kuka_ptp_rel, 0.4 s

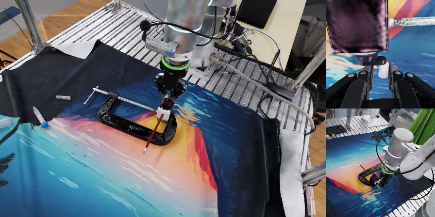R joints -6 -8 25 153 -9 70 20, 329 20 45, 0 1 -100, 12 -99 -1, 18. Camera 851 203 695, -57 -21 -79, -49 86 12

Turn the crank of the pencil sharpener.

PTP_REL {A1 0.29, A2 1.03, A3 1.13, A4 -0.41, A5 1.40, A6 -1.37, A7 0.02}
GRIP(17.2)
